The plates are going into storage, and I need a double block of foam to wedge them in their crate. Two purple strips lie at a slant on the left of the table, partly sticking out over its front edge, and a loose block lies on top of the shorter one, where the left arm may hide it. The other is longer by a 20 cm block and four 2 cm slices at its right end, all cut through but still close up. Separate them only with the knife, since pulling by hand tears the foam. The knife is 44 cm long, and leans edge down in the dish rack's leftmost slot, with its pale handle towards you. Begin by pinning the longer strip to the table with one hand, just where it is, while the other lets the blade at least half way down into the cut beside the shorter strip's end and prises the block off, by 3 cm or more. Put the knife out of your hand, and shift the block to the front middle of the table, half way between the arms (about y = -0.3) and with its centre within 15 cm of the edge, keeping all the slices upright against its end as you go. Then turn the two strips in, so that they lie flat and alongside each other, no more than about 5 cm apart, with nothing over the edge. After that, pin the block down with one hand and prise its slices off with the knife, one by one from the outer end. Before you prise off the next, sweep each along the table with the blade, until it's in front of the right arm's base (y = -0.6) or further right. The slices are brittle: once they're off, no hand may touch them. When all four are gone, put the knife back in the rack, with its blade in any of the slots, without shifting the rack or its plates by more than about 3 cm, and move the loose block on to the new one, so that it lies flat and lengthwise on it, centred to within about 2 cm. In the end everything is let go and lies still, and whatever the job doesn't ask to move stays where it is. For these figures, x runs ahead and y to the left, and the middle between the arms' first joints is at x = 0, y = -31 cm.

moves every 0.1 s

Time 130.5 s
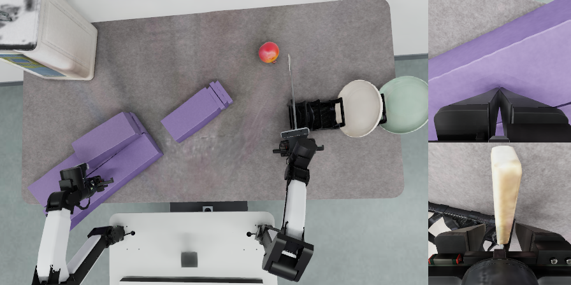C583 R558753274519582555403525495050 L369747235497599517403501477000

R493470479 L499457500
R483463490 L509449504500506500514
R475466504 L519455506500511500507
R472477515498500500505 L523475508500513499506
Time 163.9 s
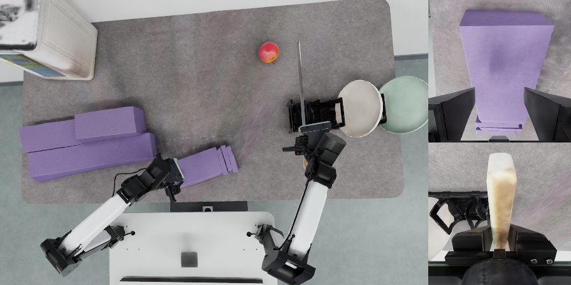C583 R558731275496586551400499495019 L448739242535593509469503595054

L501500503
L501500502
L501500502
hold
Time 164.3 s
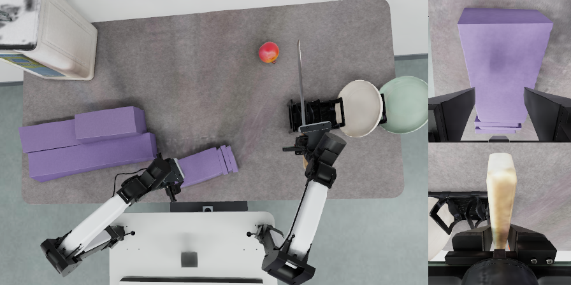C583 R558731275496586551400499495019 L448739242535593510469502595054

hold
hold
hold
hold
R489501490500498500490 L500507500
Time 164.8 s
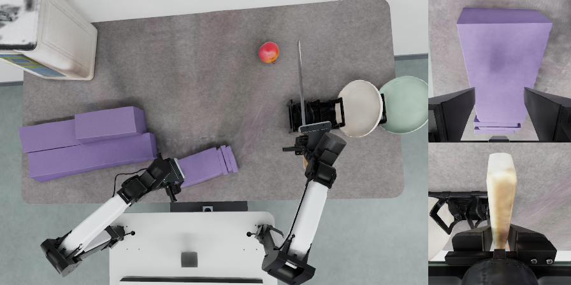C583 R558731274496586551400499495019 L448740242535593510468501595054

R477502481500497500490 L500513500
R470504475499496501490 L500517501
R479505483499497501490 L500511501
R480505482499498501490 L501508501
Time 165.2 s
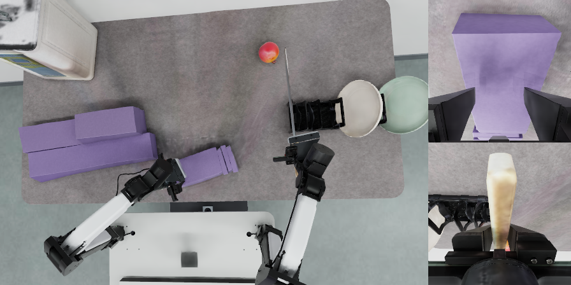C583 R549730267494585553400499490019 L448745242535593510468501595054

R475505478499497500490 L501507502
R470505473498496500490 L500508501
R480504481 L500505501
R481506481498499500490 L500504501
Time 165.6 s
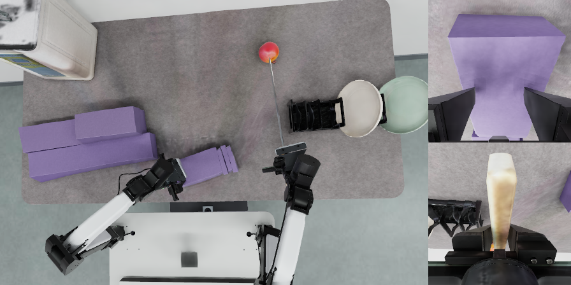C583 R540730260492585553401499486019 L448747242535593511468501595054

R477506477498498500490 L500504501
R471505473498497500490 L499505501
R481505481 L499505501
R482506480498499500490 L499504501
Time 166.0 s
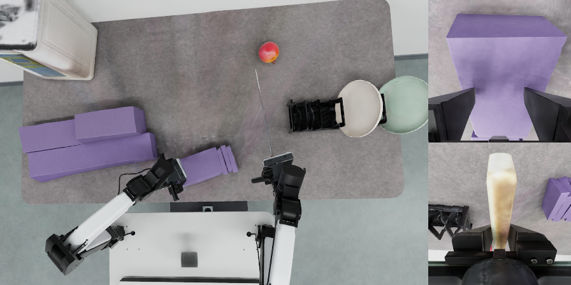C583 R531731252490585552402499482019 L449747242535593511468501595054

R478506477498498500490 L499504501
R472505473498497500490 L499504501
R482505481 L499503500
R484505481498500499490 L499503500
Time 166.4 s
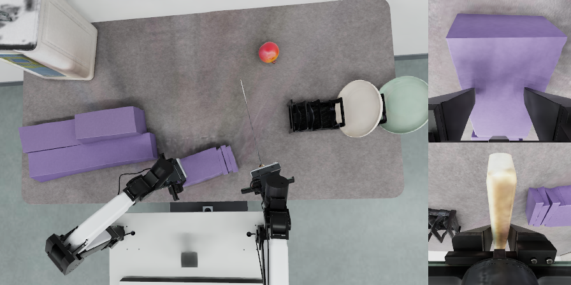C583 R521731244487585552402499478019 L449748242535593511468501595054

R479506477499499499490 L499503500
R474506472498497499490 L499503500
R485505481 L499503500
R487508484 L499502500
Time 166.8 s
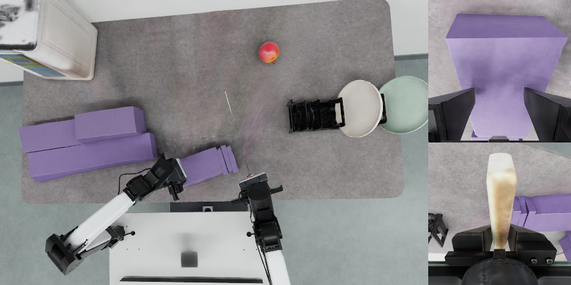C583 R512732236484585550404498473019 L449748242536593511468501595054

R484511484500501498490 L499502500
R483512484 L499503500
R490509489 L499503500
R495510495500503498490 L499502500
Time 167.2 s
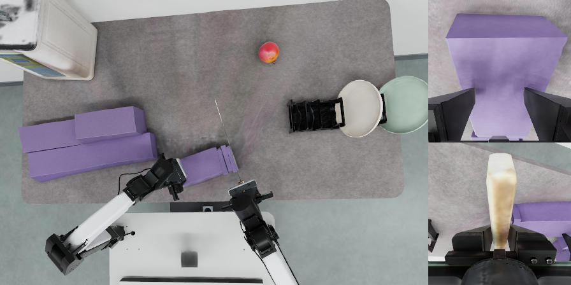C583 R505736231483585549404497471019 L449748242536593511468501595054

R498512498500502498490 L499502500
R499512500501502498490 L499503500
R499509502502502497490 L499502500
R500508503502502497490 L499502500
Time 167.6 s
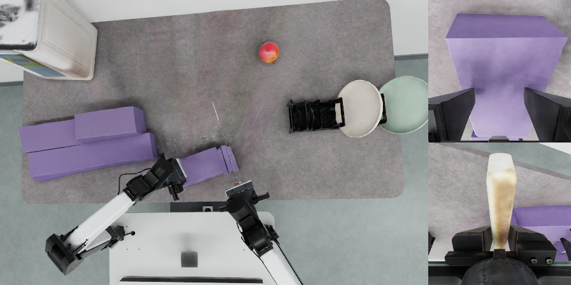C583 R502739230482586549404497471019 L449748242536593511468501595054

R501508502501502497490 L499502500
R501508502501502497490 L499503500
R501508501501502497490 L499503500
R502506502502502497490 L499502500
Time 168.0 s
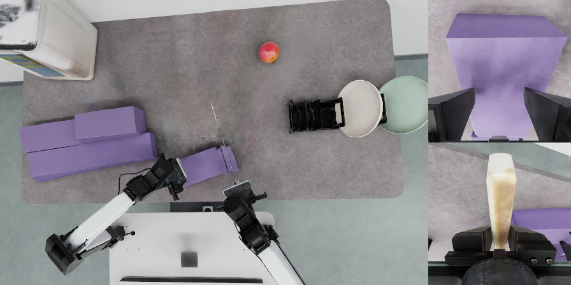C583 R501741230482586548404497471019 L449748243536593511468501595054

R504504502502502497490 L499502500
R506502503501502497490 L499502500
R506502502501502497490 L499502500
R505502502501501497490 L499502500
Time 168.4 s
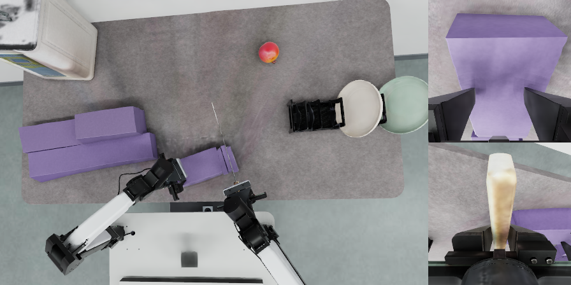C583 R501742230483586549404497472019 L449748243536593511468501595054

R505501502501501497490 L499503500
R504501501 L499503500
R503501501 L499502500
R502501500 L499502500
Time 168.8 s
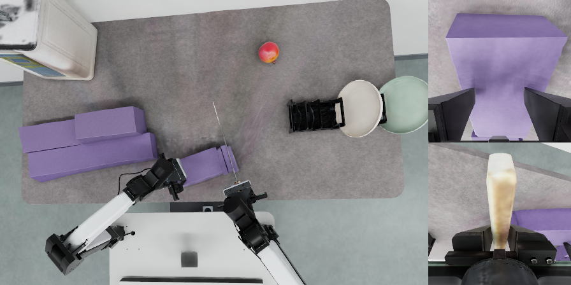C583 R502742230485585550404499472019 L449748243536593511468501595054

L499503500
L499503500
L499502500
L499503500
L499503500
R500504500 L499502500
R499507500 L499502500
R498508500500501501490 L499503500
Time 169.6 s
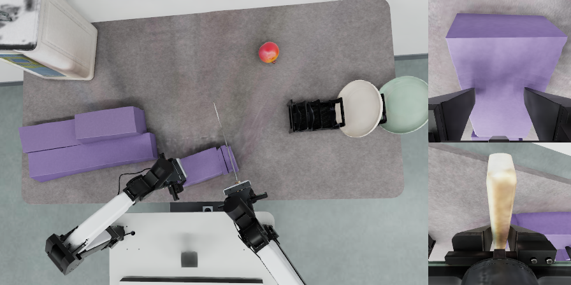C583 R502744230486586549404500472019 L449748243536593511468501595054

R497507501 L499503500
R497507501501502501490 L499502500
R497507501 L499503500
R497504497 L499503500
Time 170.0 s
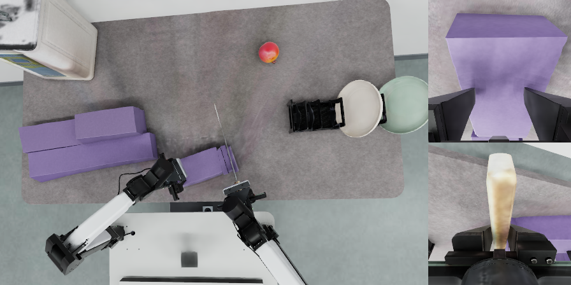C583 R501747230487586549404500473019 L449748243536593511468501595054

R497502493 L499502500
R498501491 L499502500
R499502490 L499502500
R500502490 L499503500
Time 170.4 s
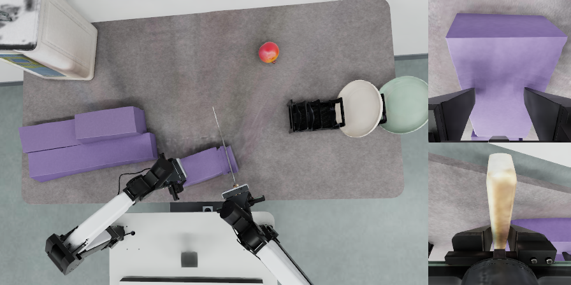C583 R500748226486586550404500473019 L449748243536593511468501595054

R500502491 L499503500
R500501493 L499503500
R502503497 L499502500
R504505500 L499502500
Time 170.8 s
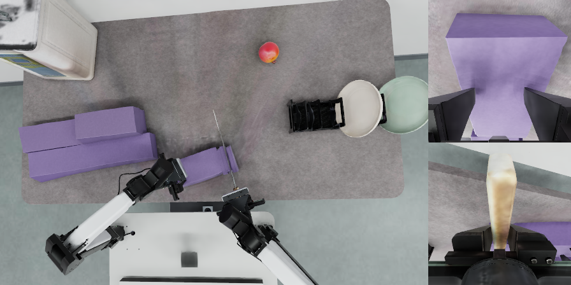C583 R501749224487586549403500474019 L449748243536593511468501595054

R504505501 L499503500
R501502501 L499503500
L499502500
R498499500 L498502500
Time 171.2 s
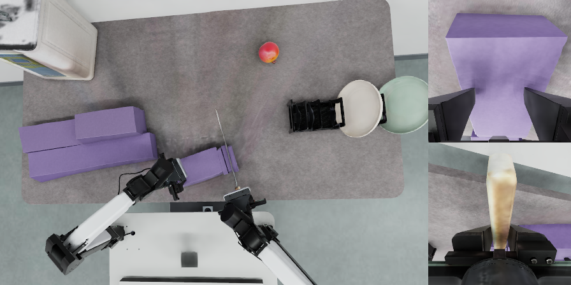C583 R502750225487586550403501475019 L449748243536593511468501595054

R498499500 L498503500
R498499500 L499503500
L499503499
L499502499
L499502499
L499503499
L499503499
L499502499
L499502499
L499503499
R500509500 L499503499
R500519500 L499503499
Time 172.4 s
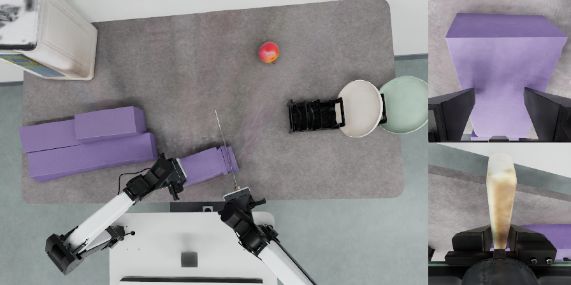C583 R501752224486586550403500474019 L449748243536593511468501595054

R502523500 L499503499
R502522502 L499502499
R507512504 L499502499
R511504504 L499502499
